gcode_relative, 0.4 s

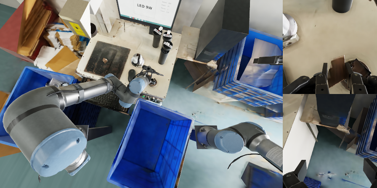R 366 -543 421, 48 -1 -88, -2 -100 1, 87. L 433 -52 75, 51 -26 -82, -45 -89 0, 30. Camera 102 0 868, 24 0 -97, 0 -100 0

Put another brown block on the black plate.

T2 G91 G1 X12.2 Y20.1 Z0.0 A0.0 B0.0 C-0.6 S0.0
